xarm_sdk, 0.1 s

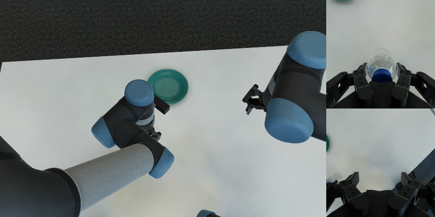R 329 -254 350, -2 0 -100, -66 -75 2, 85. L 406 75 89, 0 1 -100, -66 -75 -1, 58. Camera 2 10 1053, 46 0 -89, -1 -100 0
right.set_servo_cartesian([328.7, -254.5, 349.9, 179.1, 0.6, -41.6])
right.set_gripper_position(849)
left.set_servo_cartesian([405.6, 74.5, 88.6, -179.7, 0.1, -41.5])
left.set_gripper_position(576)

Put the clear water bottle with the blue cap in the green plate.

right.set_servo_cartesian([328.6, -254.4, 349.7, 179.1, 0.6, -41.6])
left.set_servo_cartesian([406.1, 73.6, 95.5, -179.9, -0.4, -41.5])
left.set_gripper_position(177)
